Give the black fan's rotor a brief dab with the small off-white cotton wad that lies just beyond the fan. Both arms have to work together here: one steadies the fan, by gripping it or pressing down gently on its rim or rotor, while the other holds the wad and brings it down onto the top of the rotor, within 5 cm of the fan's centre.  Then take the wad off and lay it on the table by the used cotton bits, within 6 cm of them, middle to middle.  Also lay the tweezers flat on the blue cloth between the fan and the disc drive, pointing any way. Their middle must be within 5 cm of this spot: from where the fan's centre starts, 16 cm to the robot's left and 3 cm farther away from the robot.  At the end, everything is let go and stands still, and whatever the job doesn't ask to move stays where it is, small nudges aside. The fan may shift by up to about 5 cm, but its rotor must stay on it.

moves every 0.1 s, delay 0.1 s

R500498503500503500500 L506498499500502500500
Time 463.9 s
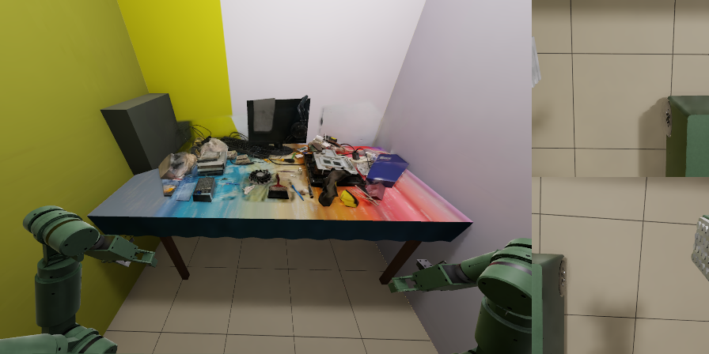C535 R607653313501596528600499501086e614639267 L389652333500596528600500498086e384635277 E500534

R500496505500506500500 L512497498500504500500
R499495506500507501500 L513497499501504499500
R499496505500504501500e510495506 L508498499
R499496504500504500500e512494506 L508498499500502500500
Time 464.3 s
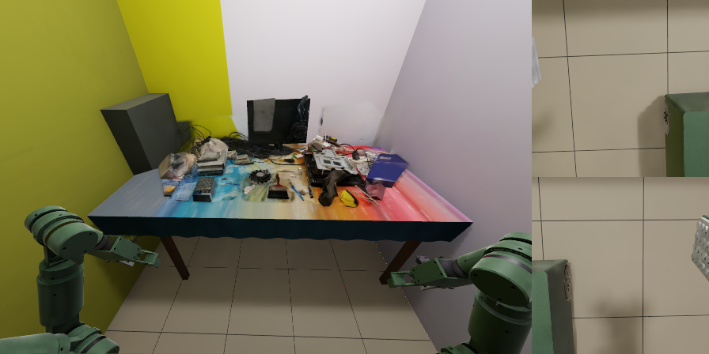C535 R607651315502596527600500493086e612637270 L394651333502596528600500494086e386635278 E500534

R501496505499506500500 L512497498500504500500
R500495506499506501500 L514497498501504500500
R499495506500506500500 L514497499501504500500
R499495506500507500500 L513497498500504499500
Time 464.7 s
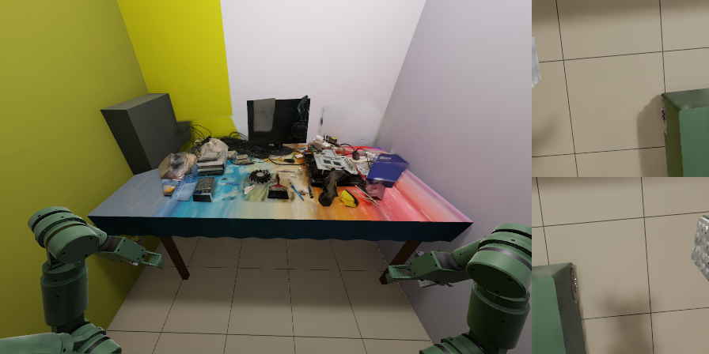C535 R607650317504596526599500486086e614636273 L398650332503596529599500489086e387635279 E500534

R499496505500505500500e504495506 L510497499500503499500
R499496505500504500500e507495506 L510497499501503500500
R501496505500506500500 L513497498501504500500
R500495506500507501500 L513497498500504499500
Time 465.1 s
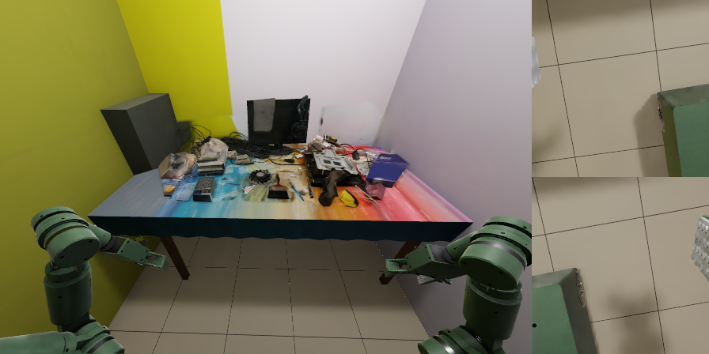C535 R607648319506597526597500476086e614633276 L404649331506595529598499483086e390634280 E500534

R499495506500506501500 L513496498500504499500
R499495506500506500500 L513496499501504500500
R500496504499505500500e504494507 L511497499501504500500e499499502
R499496505500505501500e506494506 L511497498501504500500e499498502
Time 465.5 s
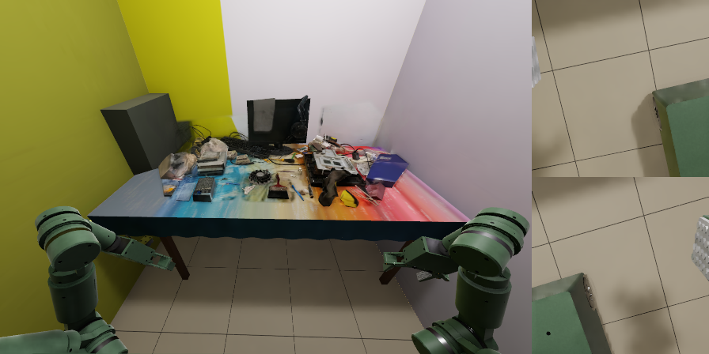C535 R607646322508597524594501467086e612631280 L410647330508595529597499476086e393634281 E500534

R500495506500506500500 L512497498501504500500
R500495505499506500500 L514497498500504499500
R499496506500506501500 L514497499500504499500
R499496506500506501500 L513497499501504500500
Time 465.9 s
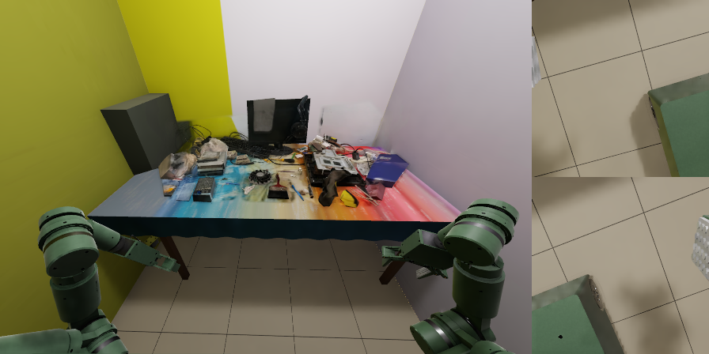C535 R606644324509597523591501459086e613629283 L415646329511595529595498470086e394633282 E500534

R500496505500506500500e504494506 L511497498501503500500
R499495505500506500500e506493506 L511497498500503499500
R500495505500506500500 L513496499500504499500e499497505
R500495506500506500500 L514496499501504500500e497496505
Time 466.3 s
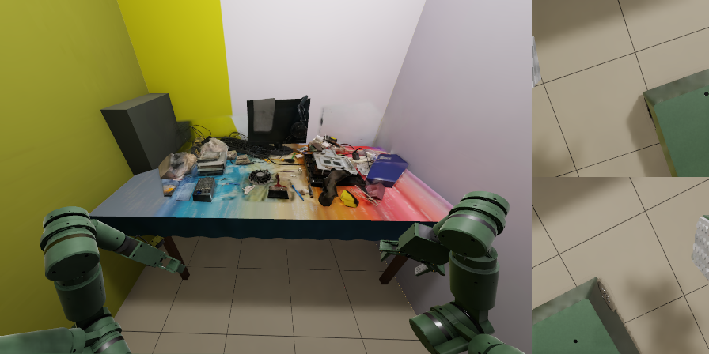C535 R606642326511597522587502450086e613627286 L421645329513595529594498465086e397633283 E500534

R499496506499506501500 L512497498501504500500
R499496506500506501500 L513497498500504500500
R500496505500505500500 L511497499500503500500
R500496504499505500500e505493506 L511497499501504499500
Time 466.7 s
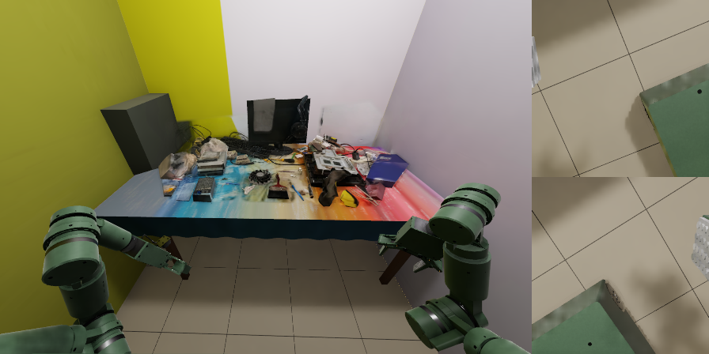C535 R606641329512597520582502442086e611624289 L426644328515595529591498459086e397631285 E500534

R499495505500506501500e506492506 L513497498501504499500
R500495506500506500500 L513497498500504500500e498496505
R500495506500506500500 L513496498500504500500e496495506
R499495505500506501500 L512496498501504500500
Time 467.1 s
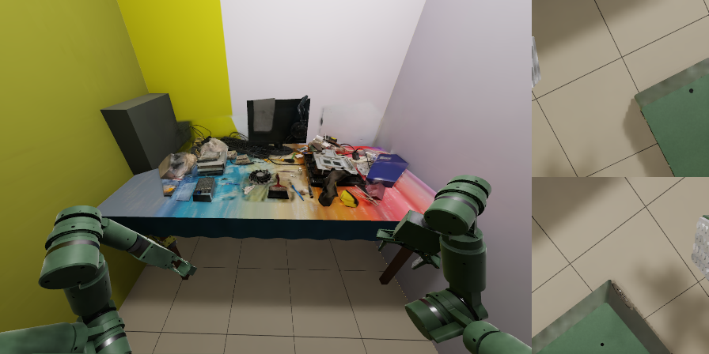C535 R606639331513597519576502435086e612622291 L432642327517594529589498454086e398630286 E500534

R499497503500504500500 L507498499
hold
hold
hold
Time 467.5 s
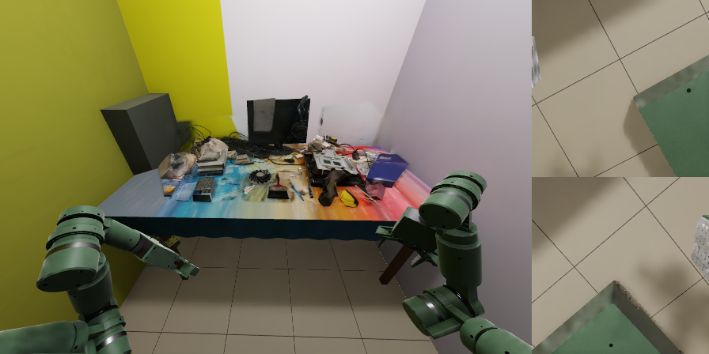C535 R605638332514597518573502432086e611620293 L434642326518594529587498451086e399630287 E500534

hold
R501498506502501502500 L505499500500501500500
R501496512504503504500 L509498499500503500500
R501495513504503503500 L510497498500503500500
R501496512504503503500 L510497499501503499500
R501497508503502502500e511498499 L506499500e491497504
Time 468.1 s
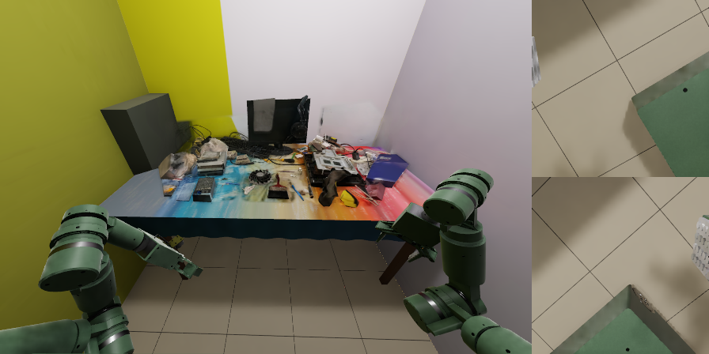C535 R606636336510597522571508430086e612620293 L437641326519594528586498448086e400629288 E500534

R501497508503502502500e512497499 L506499498500502500500e491496505
R502496512504503503500 L509497498500503501500
R502495512505503503500 L512497499500504500500
R501495513505503504500 L512497498501504499500
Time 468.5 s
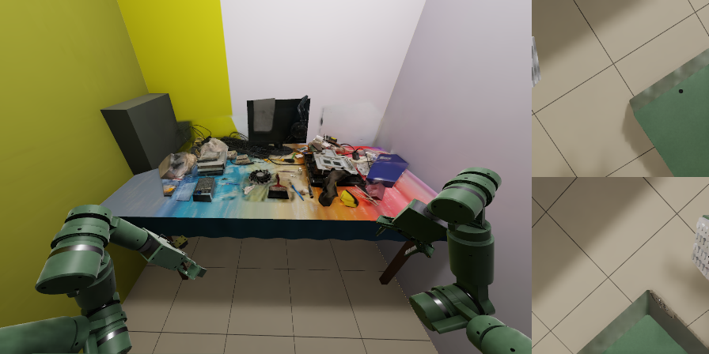C535 R606635341507596528567517428086e616619293 L442640325521594528583498444086e399628290 E500534

R501496513504503504500 L512497498501504500500
R502497510504503502500 L510498499e495494506
R501496510504503503500e510498498 L510497499500503499500e494494507
R501494510504503504500e510497499 L511497498500504500500
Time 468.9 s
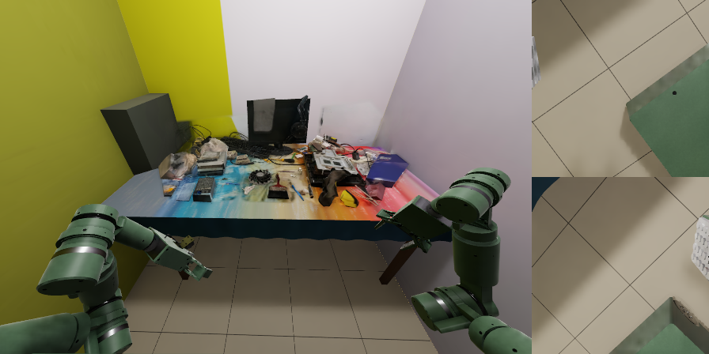C535 R606633347503594535563525426086e617619292 L447639325523593527580498440086e400626292 E500534

R502493511504504503500 L513497498501504500500
R501494511504504503500 L513497498501504499500
R501494511504504503500 L513497498500504500500
R501496507503503502500 L509498499500503500500e499495505
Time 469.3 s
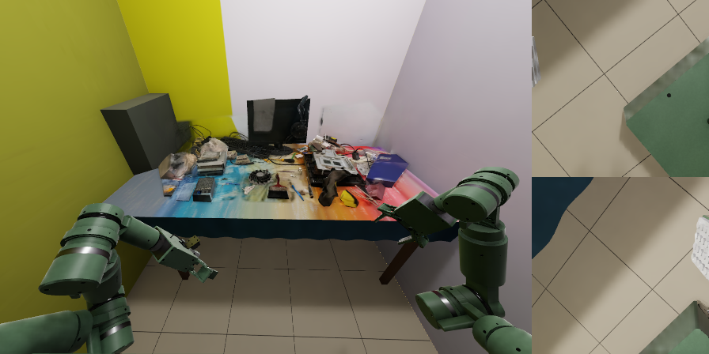C535 R607630352501591541557533425086e620619292 L452638324525593527576498435086e401625293 E500534

R501498503501504502500 L509498499500503500500e497496504
R501498503499506503500 L511497498501504500500
R500497503499506503500 L513496498501504499500
R500497503500506503500e502496503 L512497498500504500500
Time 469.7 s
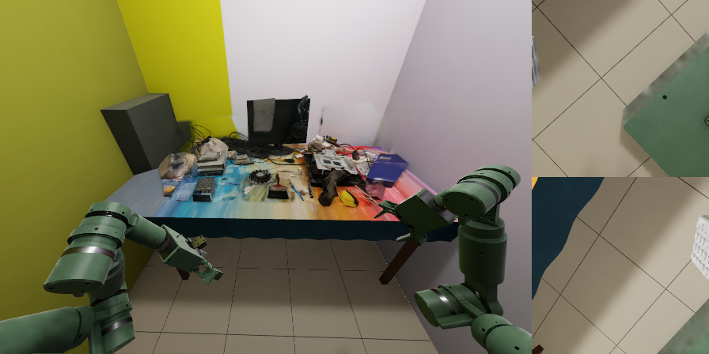C535 R607629354500591541550536421086e619618293 L457637323527593526572498431086e402623295 E500534

R500497503500506503500e503496502 L513497498500504500500
R501498502500504501500 L509498499
R500498502500504501500 L508498498501503500500
R500497503499506503500 L512497498501504500500
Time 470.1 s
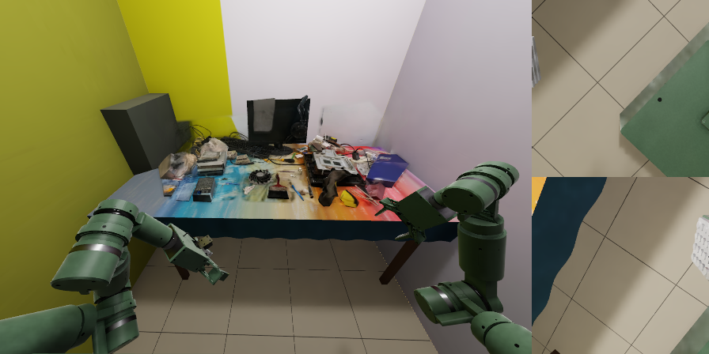C535 R607628355500591541542537417086e619617294 L462636322529593525569498427086e405622296 E500534

R500497503499506503500 L513497498500504499500
R500497503500506503500 L513497498500504499500
R500497503500507503500 L513497498501504500500
R501497502500505502500 L509497499501503500500
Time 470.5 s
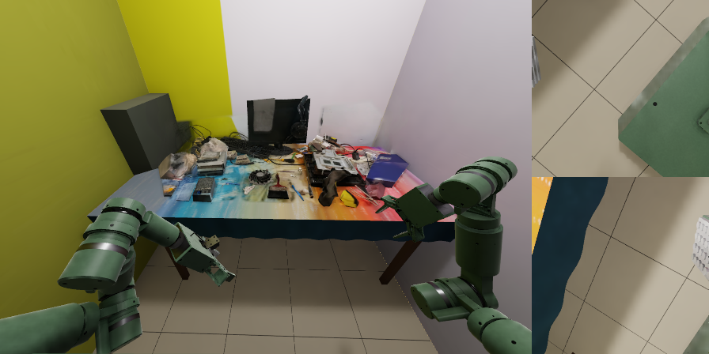C535 R607627356500591541532538413086e617616295 L468634321531592523564498423086e408620296 E500534

R500497501500504502500 L508497499500503500500
R500497502499506502500 L512497498500504500500e512499498
R500497503499506503500e502495503 L513497498501504499500e513500497
R500496503500506503500e503495503 L514497497500504499500
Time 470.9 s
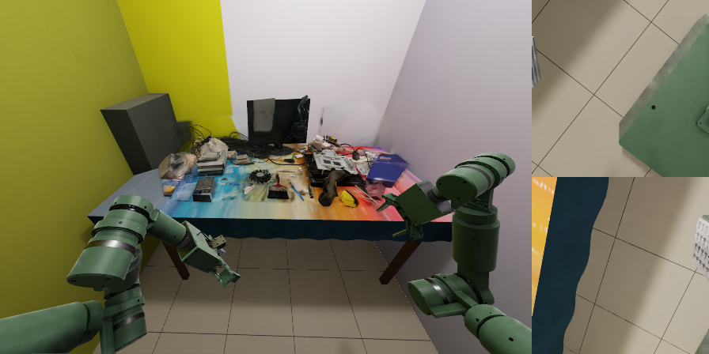C535 R607626357500592540524539411086e616615297 L472633321532592523560499420086e411619297 E500534

R502496502500506502500 L513497497500504500500
R501498501500504502500 L508498499
R500497502500504502500 L509498499500503500500
R500496503499506502500 L512497498501505500500
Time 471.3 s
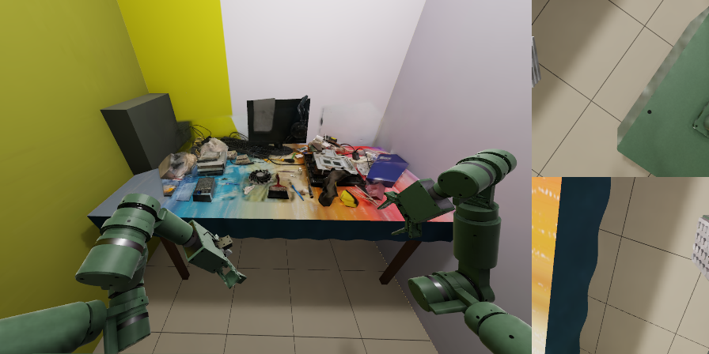C535 R608624358500592540515539409086e616613298 L477632320534592521555499417086e414618296 E500534

R500497503499507503500 L512497498501504500500e513500496
R500497502500506503500 L512497498500503500500e514500495
R500497502500505502500 L512497498500504499500
R500497502500504502500 L509498499500503499500
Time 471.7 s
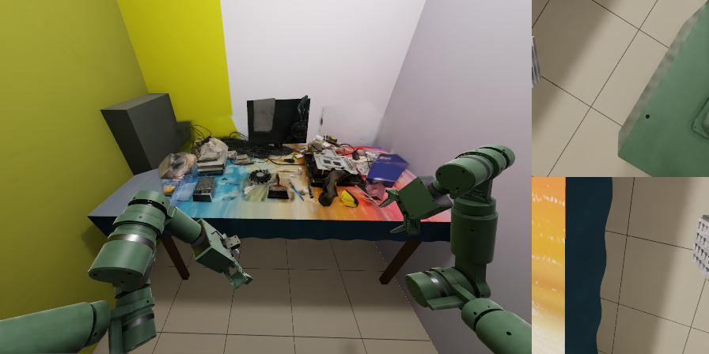C535 R608623359500592539504539408086e615612299 L482631319536591520550499413086e418617296 E500534

R500497501500504502500e504496502 L508498498500502500500
R500497501499505502500e504496502 L508498498501503500500
R501497502499505501500 L508498499e509500496
R501498502500504501500 L507498499500502500500e510500495
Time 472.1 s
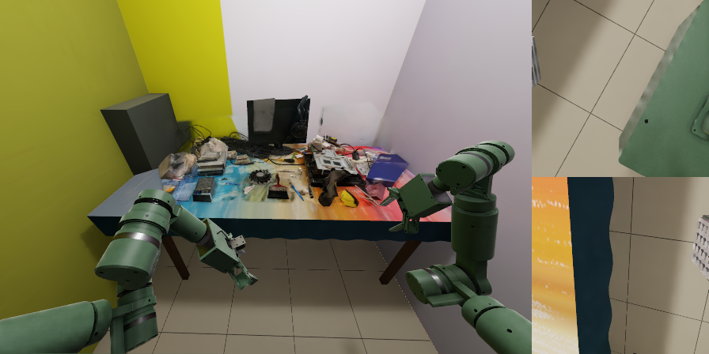C535 R608622359500592538496538408086e615610300 L486630318537591519546500411086e420617296 E500534

R500498501500503502500 L507498498
R500498501500503502500 L505499499500502500500
R500498501 L504499500
R500499501500502501500 L504499500500501500500
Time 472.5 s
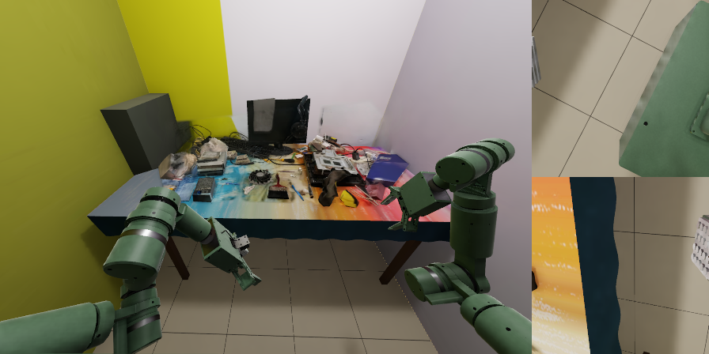C535 R608621360500592538491538408086e615609301 L489630318537591518544500410086e423616295 E500534

R500499501500503501500 L504499499
R500498501 L504499499500501500500
R500499501500502501500e506497500 L503499499500502500500
R500499501e507498500 L502499500
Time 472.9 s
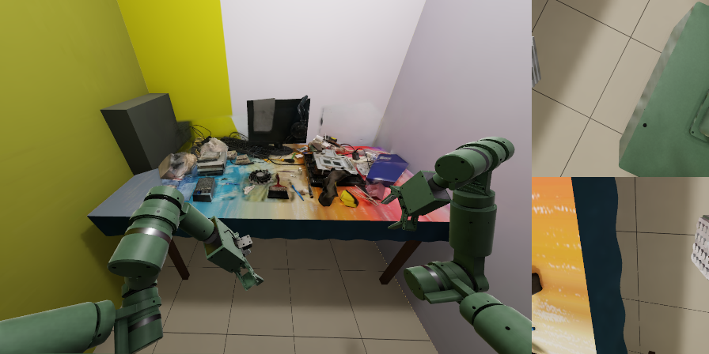C535 R608620360500592538488538408086e614609301 L490629317538591517542500409086e424616295 E500534

R501499500500502500500 L503499500
R501499500 L503499499e504501497
R500499501500501501500 L502499500500501499500
L502500500
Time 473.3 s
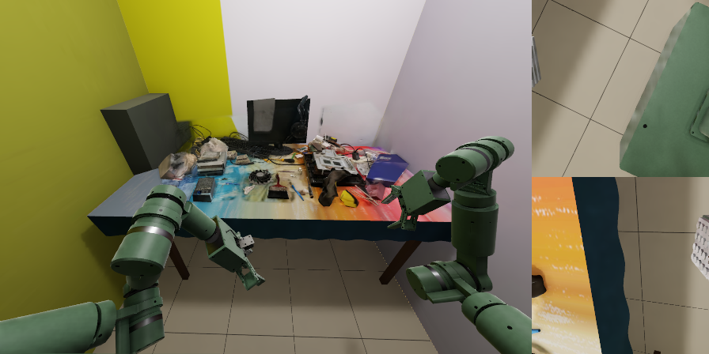C535 R608620360500592538485538409086e616608301 L492629317538591517541500409086e425615295 E500534

R500499501500501501500 L502500499
R500499501499502501500 L502499499
L502499500500501500500
R500499500500502500500e505498500 L502500500
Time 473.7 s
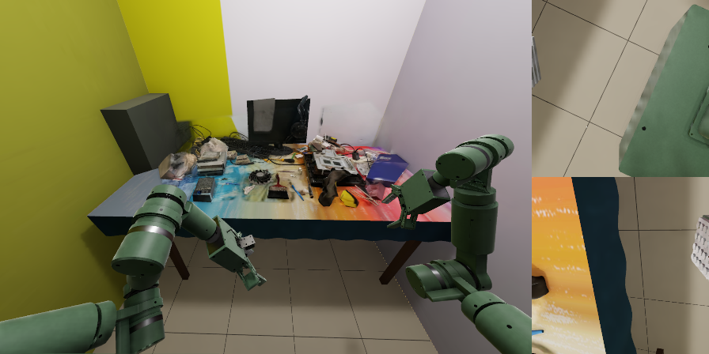C535 R608620361500593537483537409086e616608302 L492629317539591516540499408086e425615295 E500534

R500499500e506498499 L502500500
R501499501500502501500 L503499499501501500500
L502499499
hold
